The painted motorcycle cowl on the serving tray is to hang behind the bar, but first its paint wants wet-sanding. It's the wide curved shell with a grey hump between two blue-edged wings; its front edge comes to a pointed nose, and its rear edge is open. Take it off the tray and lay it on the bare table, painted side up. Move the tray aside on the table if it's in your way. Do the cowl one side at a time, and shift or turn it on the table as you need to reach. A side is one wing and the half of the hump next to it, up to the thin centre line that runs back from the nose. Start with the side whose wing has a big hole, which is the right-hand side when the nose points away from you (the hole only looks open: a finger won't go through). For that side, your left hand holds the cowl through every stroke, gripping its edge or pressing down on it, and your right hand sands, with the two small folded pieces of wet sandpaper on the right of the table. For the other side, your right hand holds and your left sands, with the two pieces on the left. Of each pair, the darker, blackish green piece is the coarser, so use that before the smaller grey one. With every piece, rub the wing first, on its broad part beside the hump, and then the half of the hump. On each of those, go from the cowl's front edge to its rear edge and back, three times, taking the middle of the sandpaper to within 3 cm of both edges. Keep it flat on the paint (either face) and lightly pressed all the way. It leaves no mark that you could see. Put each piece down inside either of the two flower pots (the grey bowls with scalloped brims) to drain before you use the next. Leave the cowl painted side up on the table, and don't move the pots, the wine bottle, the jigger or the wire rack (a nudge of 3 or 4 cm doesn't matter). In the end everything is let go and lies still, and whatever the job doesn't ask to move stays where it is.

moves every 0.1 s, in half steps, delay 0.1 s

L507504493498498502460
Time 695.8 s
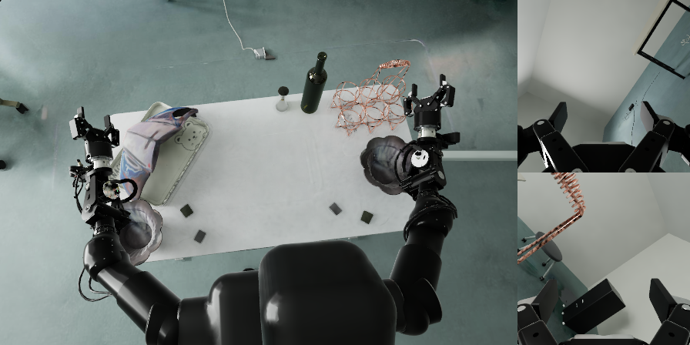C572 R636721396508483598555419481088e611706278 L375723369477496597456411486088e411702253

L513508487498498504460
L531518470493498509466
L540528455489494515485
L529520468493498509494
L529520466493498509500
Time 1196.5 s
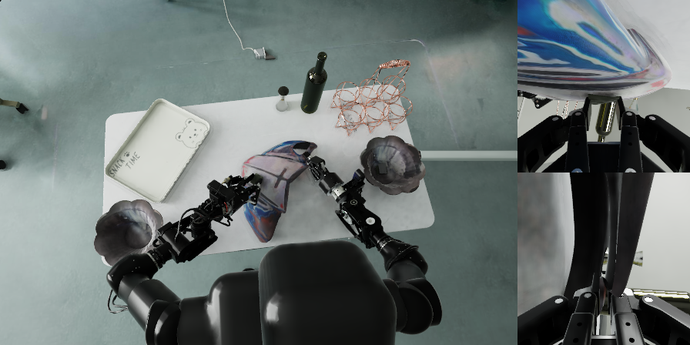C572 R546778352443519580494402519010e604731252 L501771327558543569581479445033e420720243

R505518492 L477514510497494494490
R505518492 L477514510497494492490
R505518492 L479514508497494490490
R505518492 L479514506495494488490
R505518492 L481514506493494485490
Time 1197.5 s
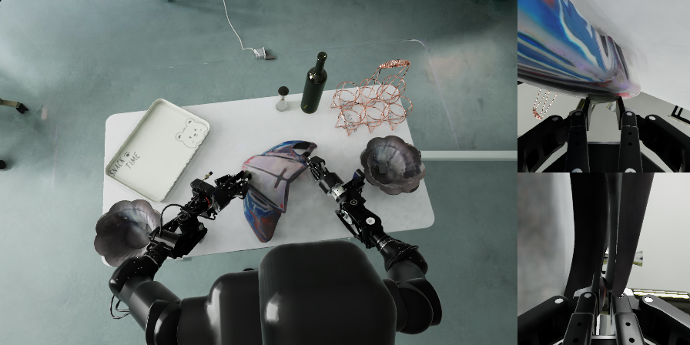C572 R546778352443519580494402519010e604731252 L492776332561535571577455455033e421722241

R505518492 L494510503493498485490
R505520492 L492510503492500481490
R505518492 L490510503492500479490
R505518492 L498504502495500488490
R505520492 L506500502
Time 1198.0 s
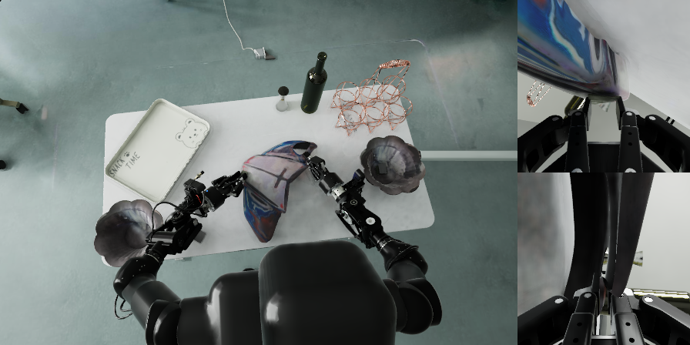C572 R546778352443519580494402519010e604731252 L489778333565531570571442460033e422723241

R505518492 L512496501
R505518492 L512496501
R505518492 L510496499
R505518492 L510496499
R505518492 L510496499
R505518492 L510496499
R505518492 L510496499
R505520492 L510496499
R505518492 L510496499
R505518492 L510496499
R505518492 L510496499
R505518492 L510496499
R505518492 L510496499
R505518492 L510496499
R505518492 L510488499
R505518492 L510480499
R505518492 L506462495502502500490
R505518492 L500450494502500502490
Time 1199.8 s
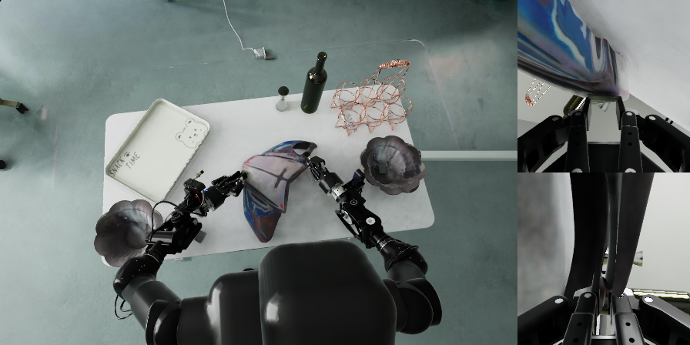C572 R546778352443519580494402519010e604731252 L489777333565532569571441461033e421722241

R505518492 L478458478501496512490
R505518492 L461472461502494520490
R505518492 L452484450502492526490
R505518492 L448488450500490526490
R505518492 L463488461501494518490
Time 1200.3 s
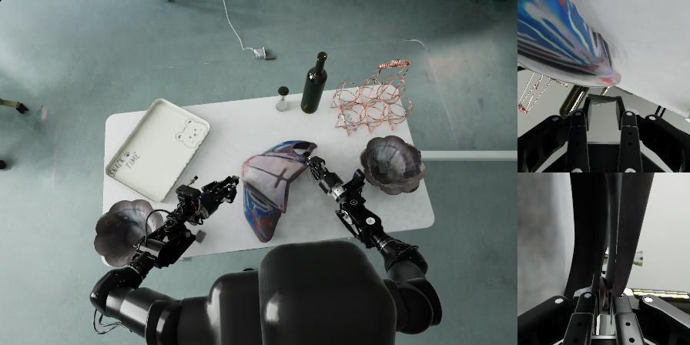C572 R546778352443519580494402519010e604731252 L480772325554543572582454466033e412715233

R505518492 L463496463503494518490
R505518492 L457502458502492524490
R505518492 L467504459499494518490
R505520492 L469510461501496516490
R505518492 L463518461500494520490
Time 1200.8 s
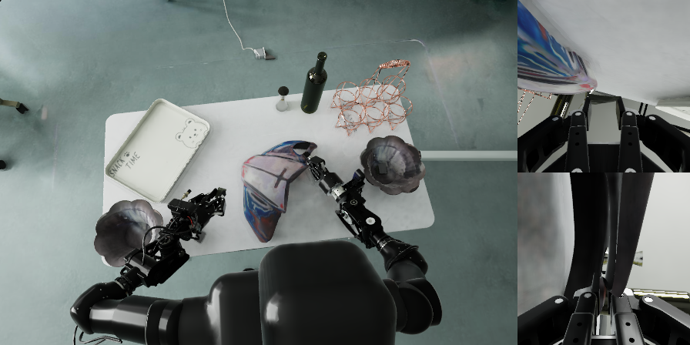C572 R546778352443519580494402519010e604731252 L469774315540552575591470472033e406708225

R505518492 L469520461499494518490
R505518492 L471520465501494516490
R505518492 L467530461501492518490
R505518492 L469532461501494518490
R505518492 L477528468501496514490
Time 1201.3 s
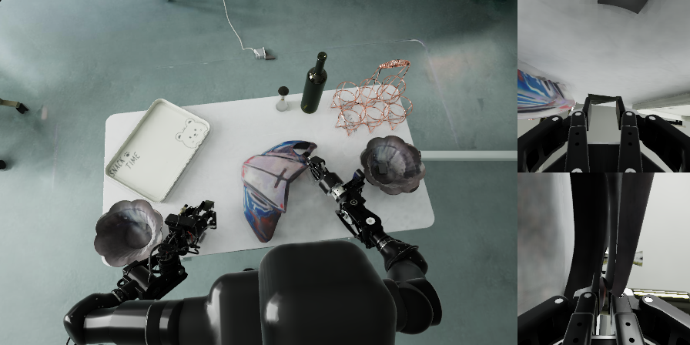C572 R546778352443519580494402519010e604731252 L458782305524560577597489478033e405706219

R505518492 L480522474501494512490
R505520492 L484520479499494510490
R505518492 L491514483500498506490
R505518492 L497506492
R505518492 L500508496502498502490
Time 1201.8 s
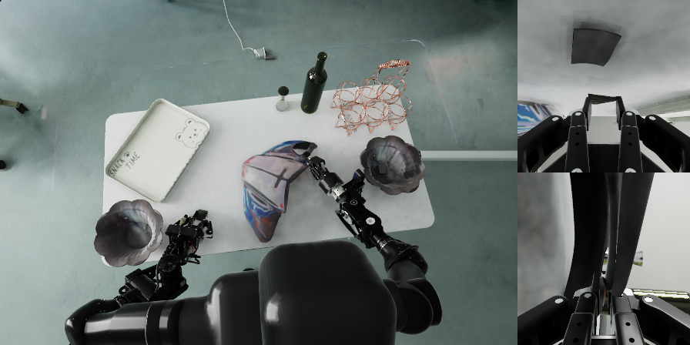C572 R546778352443519580494402519010e604731252 L451788298514563577598499482033e406707216

R505518492 L500508498e511516485
R505518492 L504508496502500500490e511516483
R505518492 L504508496
R505518492 L506508499
R505520492 L508506505
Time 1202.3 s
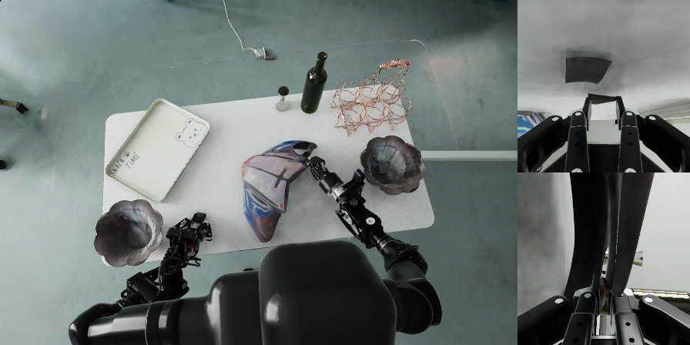C572 R546778352443519580494402519010e604731252 L450791297512563577598502483033e407709214

R505518492 L510504505
R505518492 L512500505502500498514
R505518492 L510498503502500498505
R505518492 L510498503
R505518492 L508496503
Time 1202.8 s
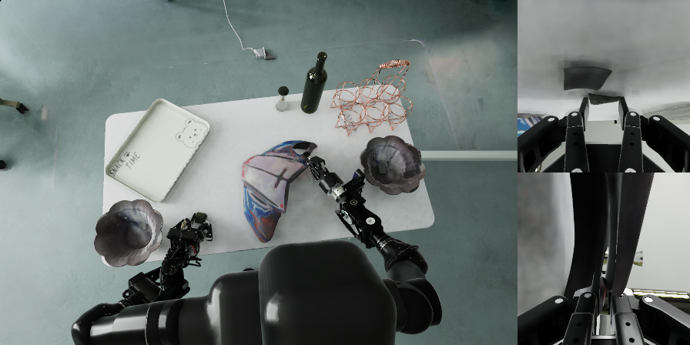C572 R546778352443519580494402519010e604731252 L450793297512563577599503483039e408710214

R505518492 L508496503
R505518492 L508496503
R505518492 L506496502
R505518492 L506494502
R505520492 L504494502
R505518492 L502496502
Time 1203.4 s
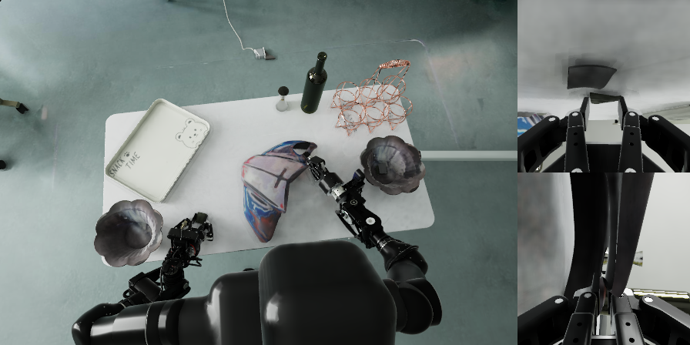C572 R546778352443519580494402519010e604731252 L451792297512562577599502483038e408710214

R505518492
R505518492
R505518492
R505518492
R505518492
R505518492
R505518492
R505518492
R505518492
R505518492
R505518492
R505518492
R505518492 L500500500500500500493
R505518492 L500500500500500500493
R505520492 L500500500500500500495
R505518492
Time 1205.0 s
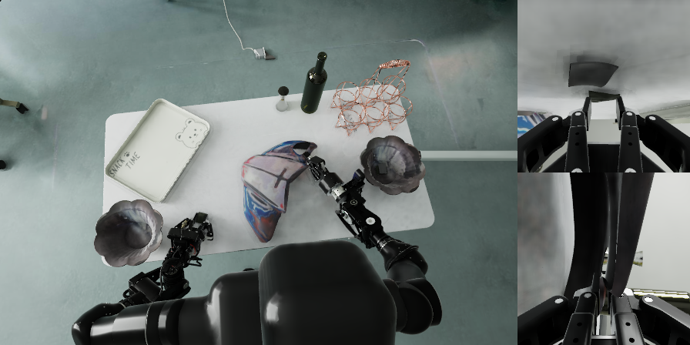C572 R546778352443519580494402519010e604731252 L451792297512562577599502483033e408710214

R505518492
R505518492
R505518492 L500500500500500500467
R505520492 L500500500500500500467
R505518492 L500500500500500500468
R505518492
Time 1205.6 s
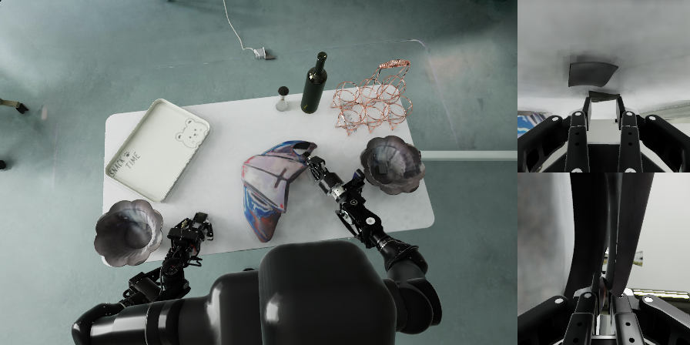C572 R546778352443519580494402519010e604731252 L451792297512562577599502483033e408710214

R505518492
R505518492
R505518492
R505518492
R505518492
R505518492
R505518492
R505518492
R505518492
R505518492
R505518492
R505518492
R505518492
R505518492
R505518492 L500492500
R505518492 L500484500
R505518492 L500468500
R505518492 L500458498
R505518492 L511452511499504492490
R505518492 L522452522499506484490
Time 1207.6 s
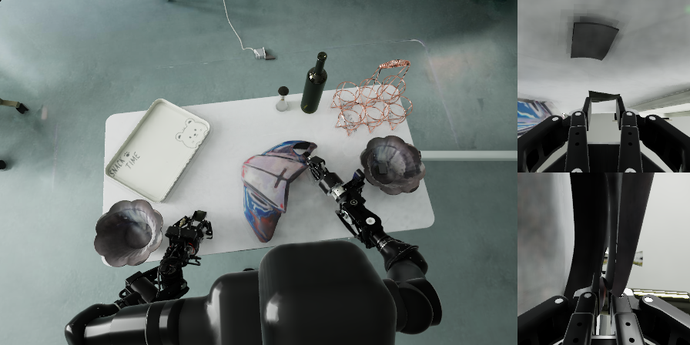C572 R546778352443519580494402519010e604731252 L452785298513562577599500483033e406707214

R505518492 L533452539502508478490e493490507
R505518492 L540460545502510474490e499502512
R505518492 L533472539502508478490
R505518492 L533476539502508478490
R505518492 L540474545502510474490
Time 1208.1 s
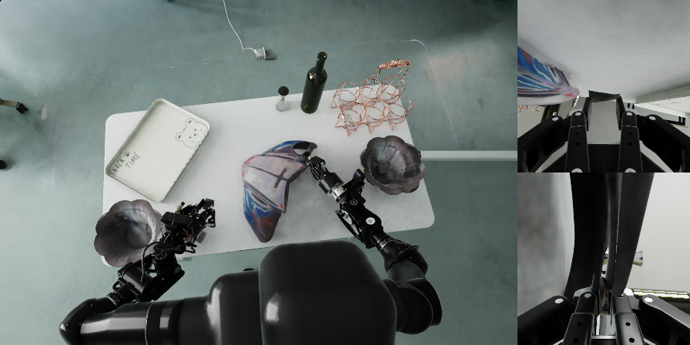C572 R546778352443519580494402519010e604731252 L460775307531557576595480476033e405705217

R505518492 L533478543504510478490
R505518492 L536484545504508478490
R505518492 L544490552502508474490
R505518492 L540490547502508476490
R505518492 L540498547502508478490
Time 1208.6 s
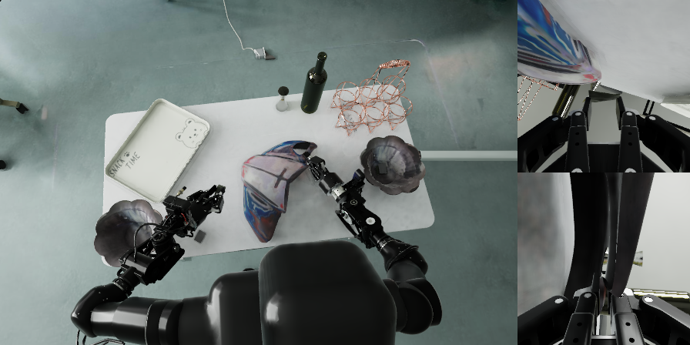C572 R546778352443519580494402519010e604731252 L470770318549546574586461468033e408710224

R505518492 L546504552502510474490
R505518492 L546504550500508476490
R505518492 L545512542500506480490
R505518492 L546516532501506484490
R505518492 L540520523501506486490
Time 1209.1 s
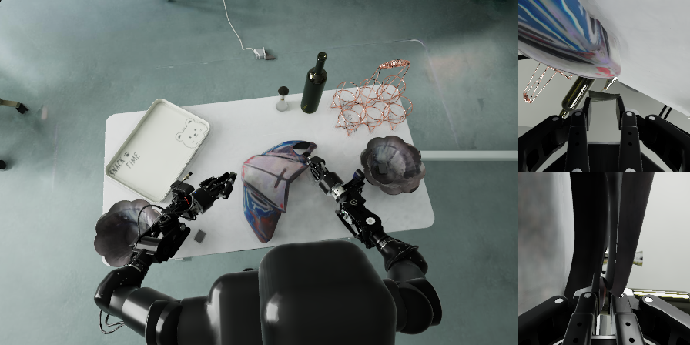C572 R546778352443519580494402519010e604731252 L480771330561535571575446462033e415718234

R505518492 L533514519501504488490
R505518492 L521512512499502494490
R505518492 L518512503
R505518492 L516514499
R505518492 L514516497
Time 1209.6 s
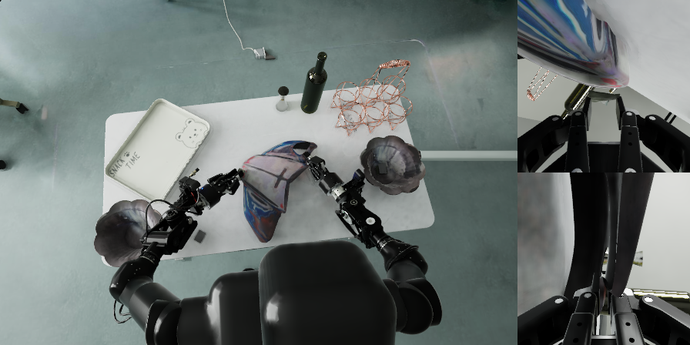C572 R546778352443519580494402519010e604731252 L486774333565531570570441460033e421723239

R505518492 L514514497
R505518492 L510512497
R505518492 L510510497
R505518492 L508510497
R505518492 L508508497
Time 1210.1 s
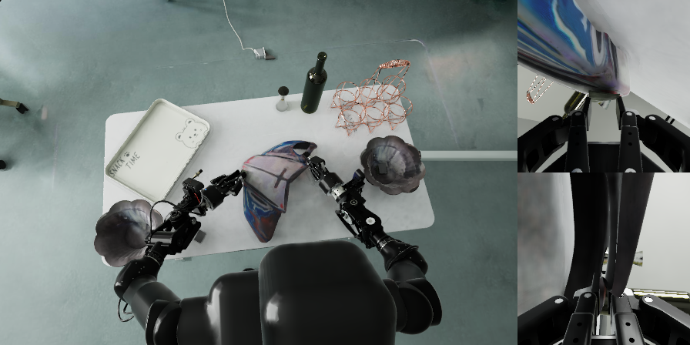C572 R546778352443519580494402519010e604731252 L488777333565531569570441460033e423724240

R505518492 L508508499
R505518492 L506506499
R505518492 L504504496
R505518492 L504504494
R505518492 L504504494
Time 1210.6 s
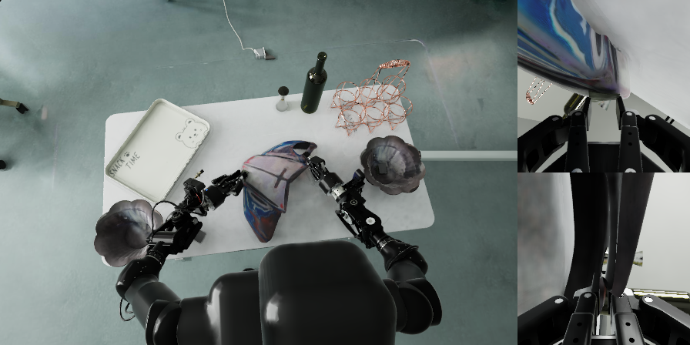C572 R546778352443519580494402519010e604731252 L489777333565530570570441460033e424724240

R505518492 L504504496
R505518492 L504504496
R505518492 L502502496
R505518492 L502502496
R505518492 L502502496
R505518492 L502502496
R505518492 L502502496
R505518492 L502502496
R505520492 L502502496
R505518492 L502502498
R505518492 L502502498
R505518492 L506496495500504498490
R505518492 L511490491500508498490
R505518492 L515488489503508506490
R503518492 L519484490509506515490
R503518492 L525480490511506517490
R503520492 L523482490511506517490
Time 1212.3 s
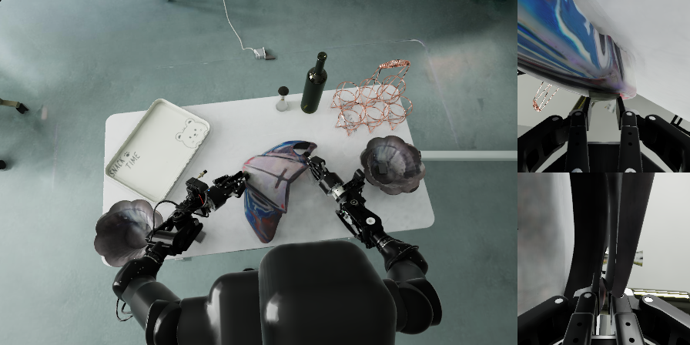C572 R546778352443519580494402519010e604731252 L491775332566533568572448455033e422723240

R503520492 L519488492509506517490
R503518492 L519488492507506517490
R503518492 L521488490505506514490
R503518492 L523488488505506512490
R503518492 L521490490505506512490
